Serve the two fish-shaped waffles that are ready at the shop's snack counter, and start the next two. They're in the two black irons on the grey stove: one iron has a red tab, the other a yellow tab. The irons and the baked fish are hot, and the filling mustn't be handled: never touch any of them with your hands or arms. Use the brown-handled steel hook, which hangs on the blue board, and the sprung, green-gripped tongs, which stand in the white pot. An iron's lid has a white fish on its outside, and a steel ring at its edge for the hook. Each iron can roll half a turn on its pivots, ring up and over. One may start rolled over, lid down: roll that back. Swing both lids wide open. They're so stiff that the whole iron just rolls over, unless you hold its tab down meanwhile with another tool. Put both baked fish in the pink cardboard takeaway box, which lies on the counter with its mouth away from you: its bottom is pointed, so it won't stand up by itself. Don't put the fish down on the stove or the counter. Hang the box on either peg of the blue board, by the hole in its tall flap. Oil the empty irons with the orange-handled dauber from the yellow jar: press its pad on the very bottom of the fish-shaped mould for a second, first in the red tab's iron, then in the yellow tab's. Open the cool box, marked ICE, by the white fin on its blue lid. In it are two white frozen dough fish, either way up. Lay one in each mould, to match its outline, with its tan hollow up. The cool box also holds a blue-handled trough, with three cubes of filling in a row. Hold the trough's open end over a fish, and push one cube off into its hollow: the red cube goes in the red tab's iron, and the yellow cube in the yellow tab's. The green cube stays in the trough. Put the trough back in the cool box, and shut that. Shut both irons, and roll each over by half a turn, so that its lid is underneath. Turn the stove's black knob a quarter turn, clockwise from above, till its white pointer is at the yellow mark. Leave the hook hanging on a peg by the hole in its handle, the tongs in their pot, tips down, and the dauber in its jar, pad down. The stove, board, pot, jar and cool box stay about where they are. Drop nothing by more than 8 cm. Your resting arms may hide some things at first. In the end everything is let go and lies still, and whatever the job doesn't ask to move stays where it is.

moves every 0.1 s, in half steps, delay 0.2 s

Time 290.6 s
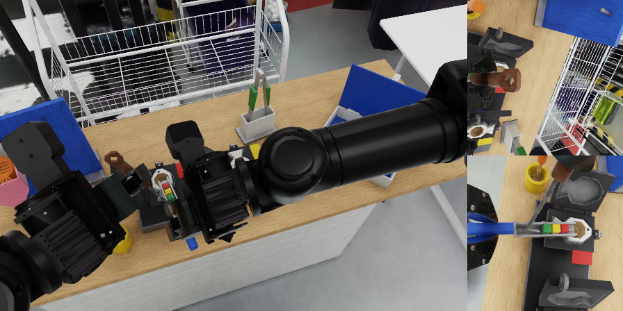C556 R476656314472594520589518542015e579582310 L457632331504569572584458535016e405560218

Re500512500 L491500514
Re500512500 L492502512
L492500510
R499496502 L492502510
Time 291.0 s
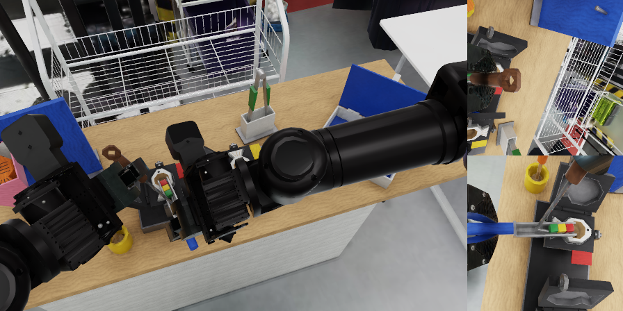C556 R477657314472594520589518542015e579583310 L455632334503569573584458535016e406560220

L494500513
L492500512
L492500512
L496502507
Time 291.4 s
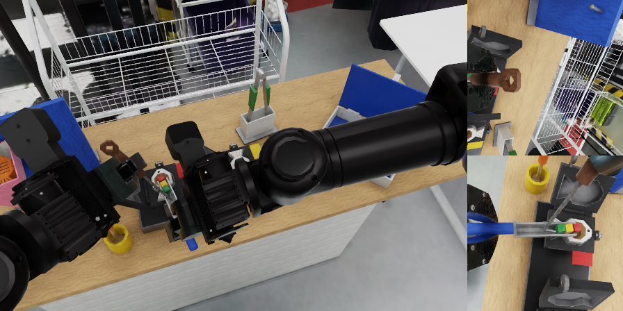C556 R476656314472594520589518542015e579583310 L454632336503569573584459536016e406559221

hold
hold
hold
hold
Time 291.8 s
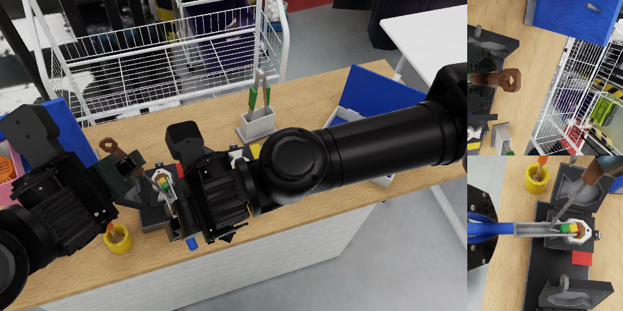C556 R476656314472594520589518542015e579583310 L453632337503569572584459536016e406559221

hold
L497492495
L497486489497500501490
L494474487
L491468489
R503494491 L495470484
R506486481 L503478478
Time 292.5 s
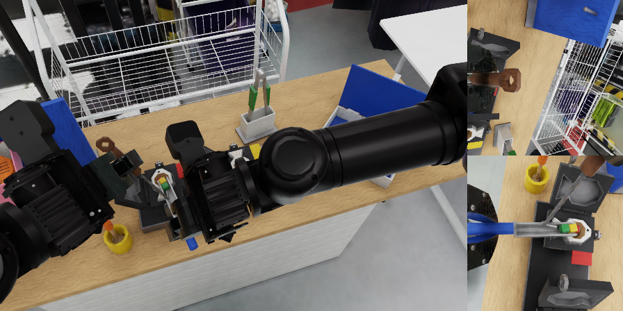C556 R476656314472594520589518542015e579583310 L452628335503570572584459536016e406558218

R511484455 L514484458
R516486438 L518486439
R523490436 L527488444
R528492448 L532490454
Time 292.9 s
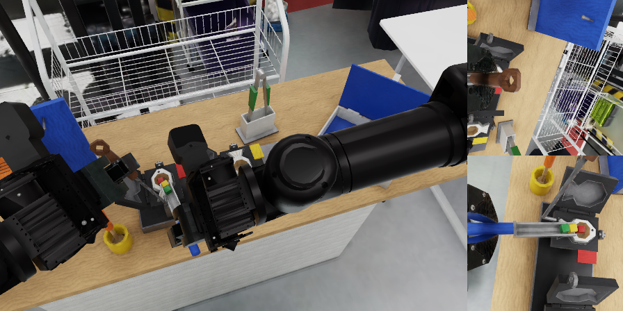C556 R479653307472594521589517541015e582583310 L454624327503570572584460536016e405559213

R544496475 L546494477
R554498495 L558496498
R563500513 L568500512
R567502514 L568502516
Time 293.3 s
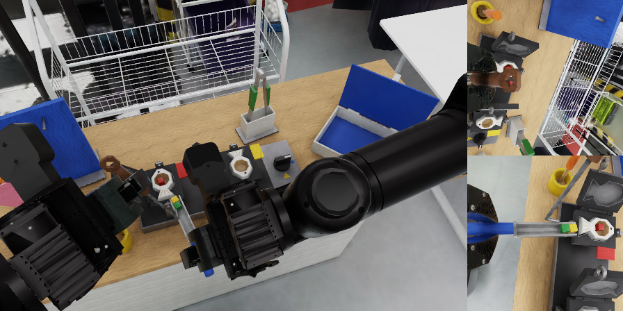C556 R488652302472594520589518541015e589583310 L463623322503569572584459536016e405558213

R553502513 L554500514
R553502511e554486489 L554502514
R560500516e565484482 L561502518e529500566
R554502514 L554500514e523510556
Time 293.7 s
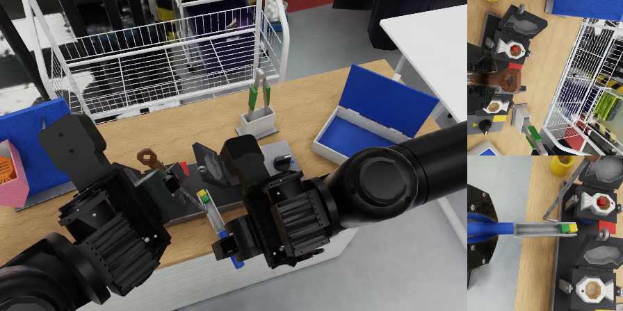C556 R499652305471594520589518542015e602582308 L475623325503570572584459536016e411553226

R553502511 L554500516
R563502514 L561498520
R554500516 L552500515
R543502516 L542500520e525518546
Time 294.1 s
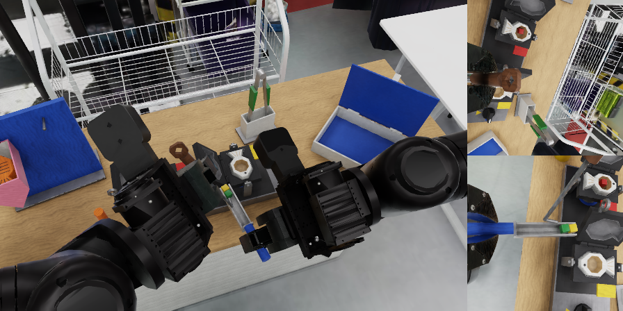C556 R510652309472594520589518542015e612580304 L486623328503570572584459536016e416553236

R541504522 L540502526e524526548
R528504518 L527502520
R507504523 L506502525
R496506530 L496504532
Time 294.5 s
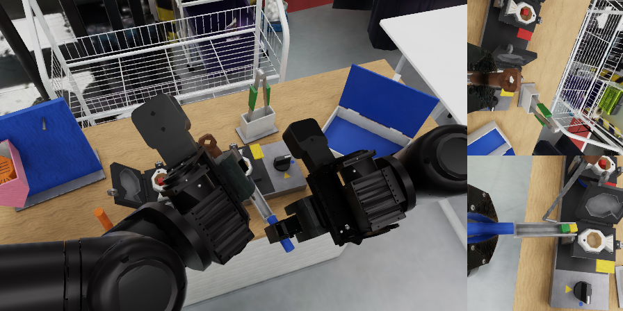C556 R520652313472594520589518542015e621580300 L496624332503570571584459536016e422555246

R497508535 L496506532
R497506522 L497504522e497524509
R497506516 L494504517e495526509
R496504513 L493504515
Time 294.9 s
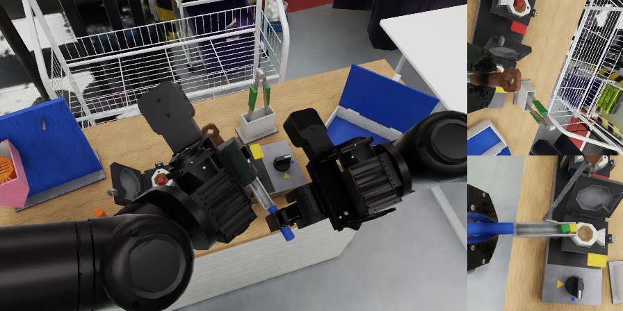C556 R519653318472594520589518542015e621580300 L495624338503570572584460536016e423557248

R495506515 L491502516
R494506513 L492502516
R496506513 L494502517
R496504513 L495504515
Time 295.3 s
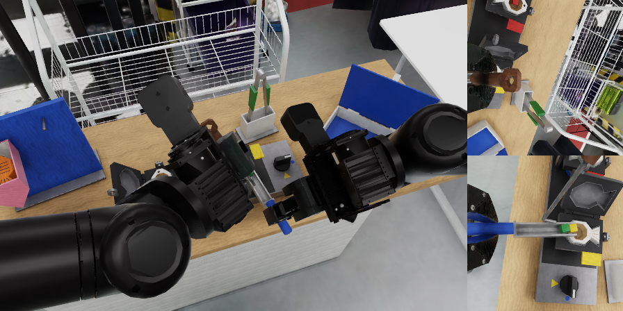C556 R518654321472594521589518542015e620580301 L494625341503570572584459536016e423559249

R497504509 L495504509
R497504503 L497502503e496512501
Le496512501
hold
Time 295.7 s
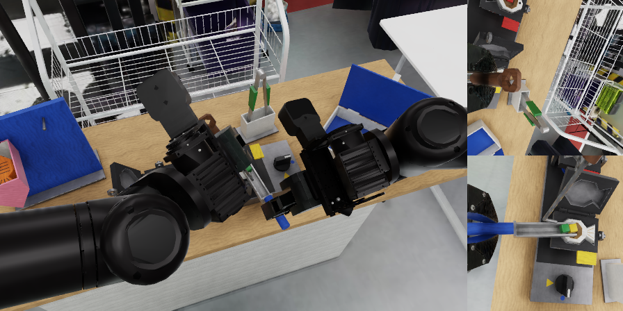C556 R518654323472594521589518542015e619580301 L494625343503570572584459536016e423560250

L496500501
L496500501
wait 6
R503508499 L501514498
R503514497499500497490 L503526497502500501490
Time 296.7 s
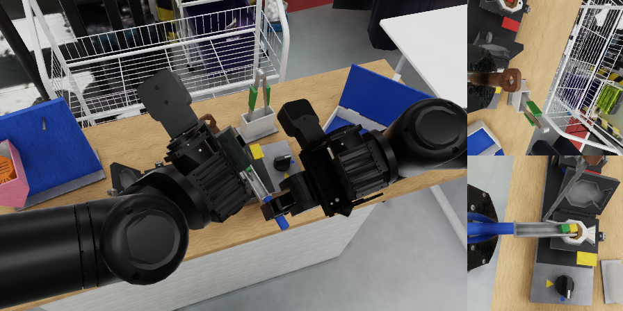C556 R518654323472594520589518542015e618580302 L494625343503570572584459536016e423562250

R504512495 L508532494
L515530494
L509520503
L503512509
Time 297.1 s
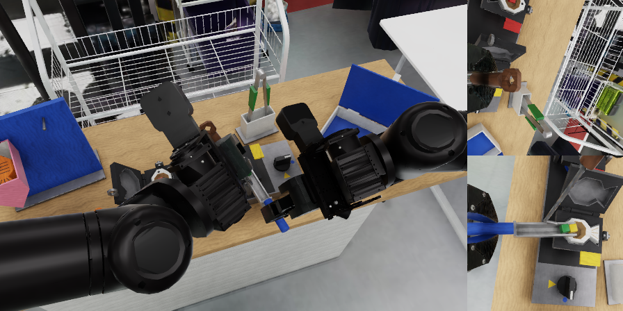C556 R518656323473594520589517542015e618580302 L494630343502569572584459536016e423563251

L497504516
L497502516
L499502510
L499502510
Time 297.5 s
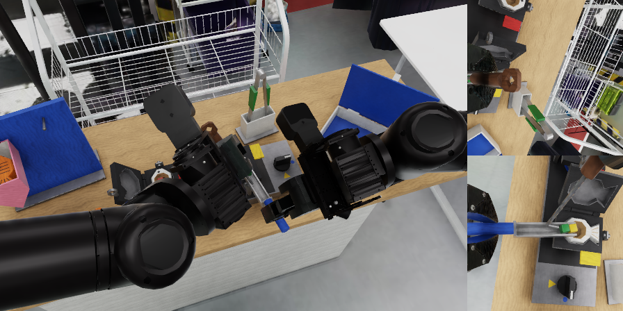C556 R518656323473594520589517542015e618580302 L494632345502569572584459536016e424564252

L499502510
L496502511
L498502512
L500502506
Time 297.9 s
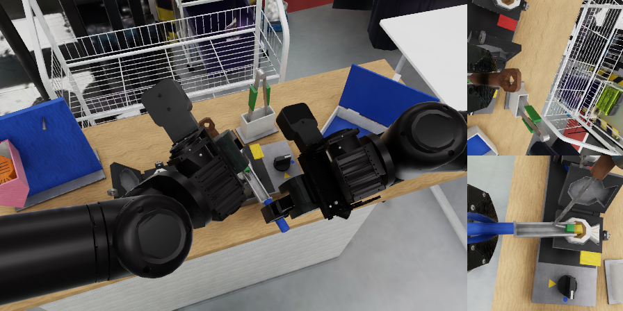C556 R518656323473594520589517542015e618580302 L493632347502569572584459536016e424564253

hold
L504502499
L504502499
L504502499
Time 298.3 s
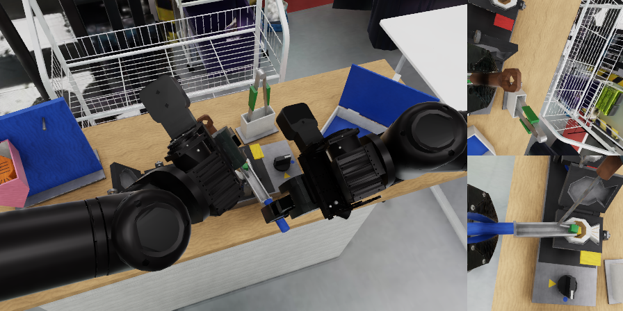C556 R518656323473594520589517542015e618580302 L492632348502569572584459536016e424564253

L504502499
L504502499
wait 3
L504494495
L506488489
L494468494
L480450502
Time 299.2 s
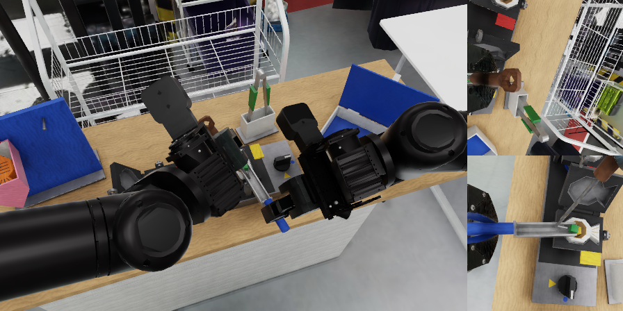C556 R518656323473594520589517542015e618580302 L493632347503569572584460536016e424564252

R508492477 L470444496506504508490
R514484452 L467450485510508514490
R518482447 L461452464513514523490
R520484454502496501490 L455450451517520531490
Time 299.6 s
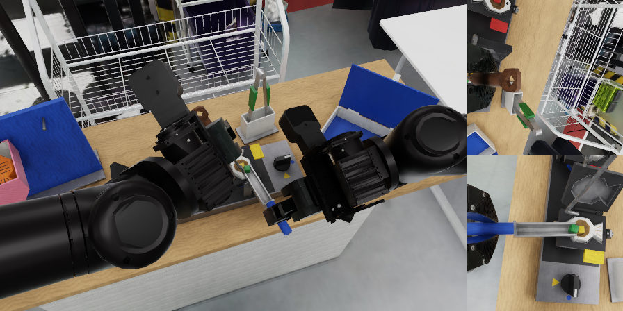C556 R520655318473594520590517541015e620580300 L489622346502567574587463532016e420560246

R527492488502492501490 L462460456516518527490
R535498516500490500490 L470478465513514519490
R553504551500490500490 L479504474508510515490
R565510566502486501490 L484520480507506511490
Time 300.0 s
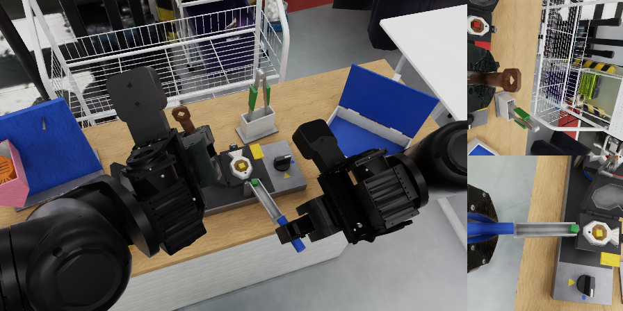C556 R526654314472594518587517546015e626580297 L481615338500559581596477517016e414556236

R573512577502486501490 L490518486503504505490
R573512577500486500490 L494508494
R573512577501486498490
R573510577501486498490
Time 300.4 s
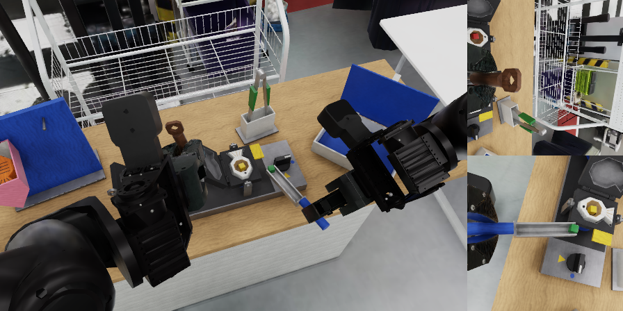C556 R537656325470594515582517555015e632579293 L479618335500557582597481513016e412557233

R573510577500486500490
R573508577502486501490e499510502
R574510575500486500490e497512503
R571510572499486502490
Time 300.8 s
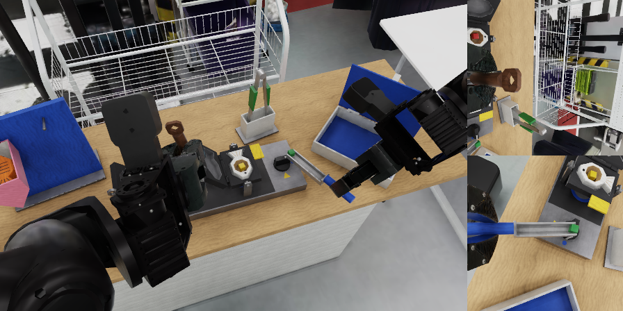C556 R554659342469594512573516566015e632579292 L479618335500557582597481513016e412557233

R570510569500486500490
R568510567500484500490
R567512566500484500490
R570514568500486500490
